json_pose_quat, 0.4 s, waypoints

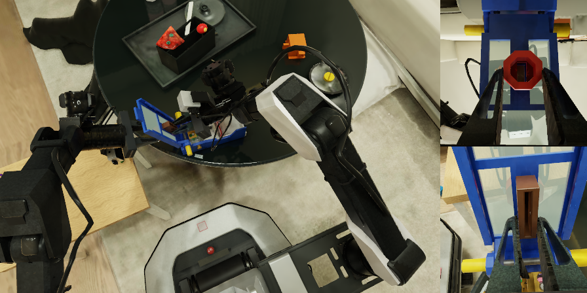R 462 -37 103, 9 93 -36, 99 -12 -6, 14. L 468 18 111, -7 -88 -48, 100 -8 0, 34. Camera 157 -33 742, 31 -13 -94, -39 -92 0
{"right": {"position": [0.462, -0.037, 0.103], "rotation": [0.392, -0.630, -0.533, -0.406], "gripper": 0.014}, "left": {"position": [0.468, 0.018, 0.111], "rotation": [0.346, 0.632, 0.582, -0.376], "gripper": 0.034}}

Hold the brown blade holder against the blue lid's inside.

{"right": {"gripper": 0.000}, "left": {"position": [0.468, 0.017, 0.111], "rotation": [0.347, 0.636, 0.580, -0.374], "gripper": 0.021}}
